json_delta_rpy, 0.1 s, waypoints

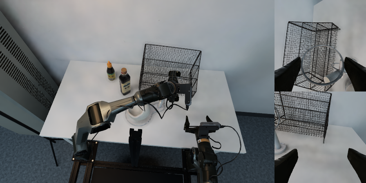R 183 -293 149, 95 -1 -30, 4 -99 13, 100. L 292 -157 288, 59 -42 -69, -77 -4 -63, 87. Camera -148 16 939, 51 3 -86, 8 -100 2

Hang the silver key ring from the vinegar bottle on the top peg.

{"right": {"position": {"x": 0.0, "y": 0.0, "z": 0.1}}, "left": {"position": {"x": -27.1, "y": -24.5, "z": -60.9}, "rotation": {"roll": 14.8, "pitch": -0.1, "yaw": -7.9}, "grip": 0.80}}
